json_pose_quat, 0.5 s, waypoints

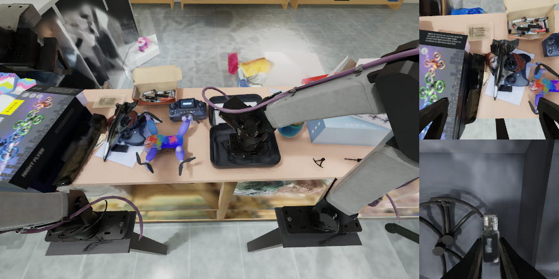R 225 -127 16, 21 0 -98, 3 -100 1, 16. L 277 353 311, 49 1 -87, -2 -100 -2, 90. Camera -87 -1 558, 56 -2 -83, -3 -100 1
{"right": {"position": [0.225, -0.127, 0.016], "rotation": [0.004, 0.995, 0.013, 0.104], "gripper": 0.016}, "left": {"position": [0.277, 0.353, 0.311], "rotation": [0.006, -0.967, 0.010, -0.254], "gripper": 0.090}}

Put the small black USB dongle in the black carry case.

{"right": {"position": [0.224, -0.128, 0.018], "rotation": [0.003, 0.995, 0.011, 0.100], "gripper": 0.009}}
